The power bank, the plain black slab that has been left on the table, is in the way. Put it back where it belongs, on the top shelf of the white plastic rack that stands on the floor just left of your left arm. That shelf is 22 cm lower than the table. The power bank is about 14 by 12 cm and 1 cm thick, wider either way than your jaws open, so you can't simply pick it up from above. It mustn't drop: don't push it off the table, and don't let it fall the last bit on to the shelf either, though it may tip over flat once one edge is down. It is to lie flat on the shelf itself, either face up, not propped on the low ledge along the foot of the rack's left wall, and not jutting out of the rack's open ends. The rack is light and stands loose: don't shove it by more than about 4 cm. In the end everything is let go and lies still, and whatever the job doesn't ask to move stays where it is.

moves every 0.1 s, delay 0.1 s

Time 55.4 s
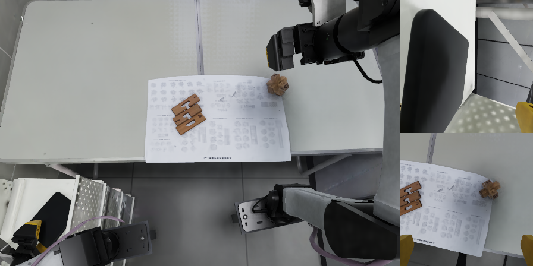C571 R555601329487587547597503522094 L389707244506549587505413549084

L498503498
L498502498
L499503498
L499505498
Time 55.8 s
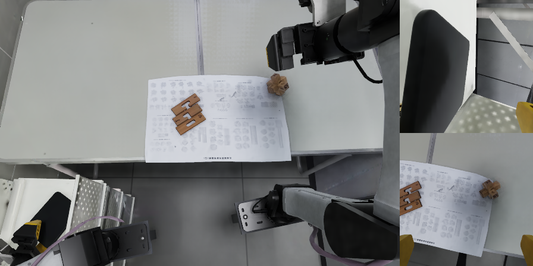C571 R555601329487587547597503522094 L389708244506549587506413549084

L500509497
L500512496
L500510491
L500506487
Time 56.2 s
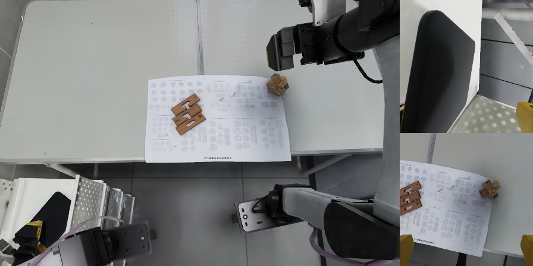C571 R555601329487588547597503522094 L388711244506550587506413549084

L499502483
L499500478
L499500477
L500501477
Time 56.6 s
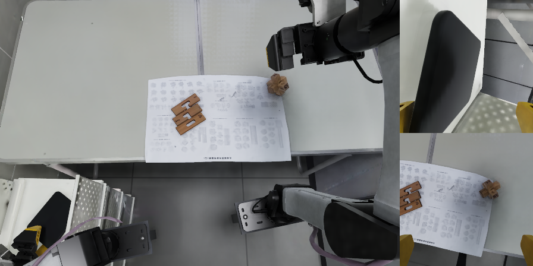C571 R555601329487588547597503522094 L387711239506549587505413549084

L501501478
L502501478
L502492480
L503484481
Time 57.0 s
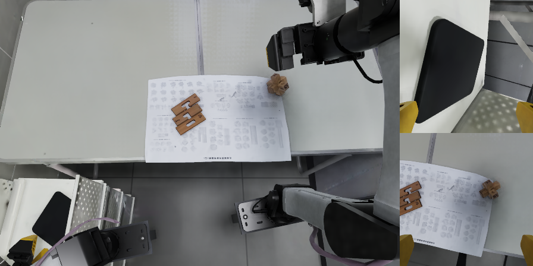C571 R555601329487588547597503522094 L386710233506549587505413549084

L502467483498502502500
L498452483497502504500
L495435485496502506500
L497429489496501505500
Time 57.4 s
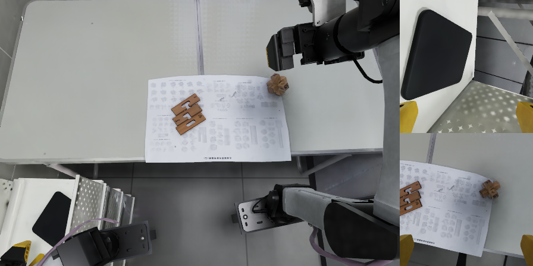C571 R555601329487588547597503522094 L387700230507547588502412547084

L501443493497501504500
L503460494497501503500
L505479496
L507489496
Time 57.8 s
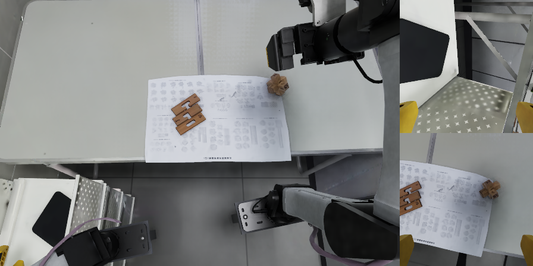C571 R555601329487588547597503522094 L385683229506549587505413549084

L506493496
L506493496
L505493496
L505493496
L504495496
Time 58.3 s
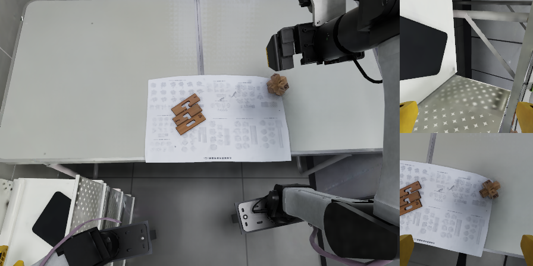C571 R556601329487588547597503522094 L386682229506549587505413549084

L502497498
L502499499
hold
hold
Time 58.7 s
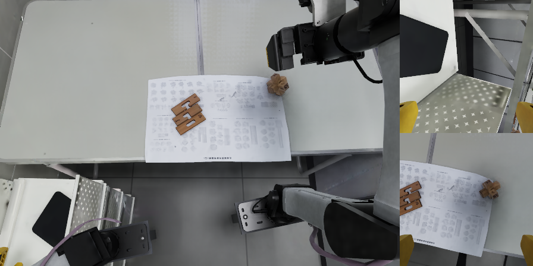C571 R556601329487588547597503522094 L387681228506550586506414550084

hold
hold
hold
hold
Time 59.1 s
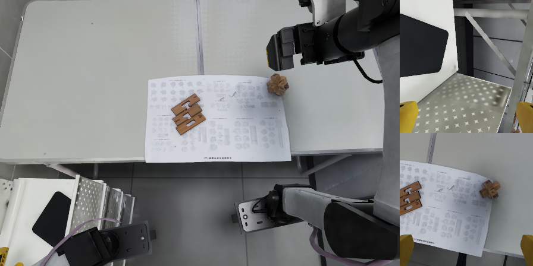C571 R556601329487588547597503522094 L387681228507550586506414550084

hold
hold
hold
hold
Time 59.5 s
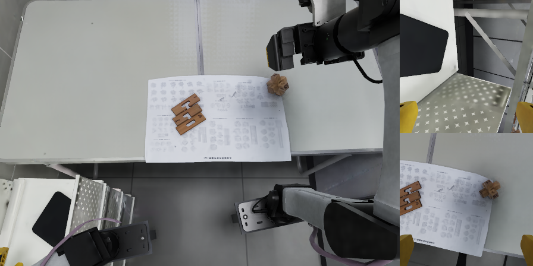C571 R556601329487588547597503522094 L387681228507550586506414550084

hold
hold
hold
hold
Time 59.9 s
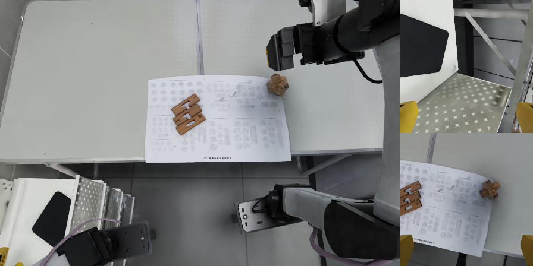C571 R556601329487588547597503522094 L387681228507550586506414550084

done
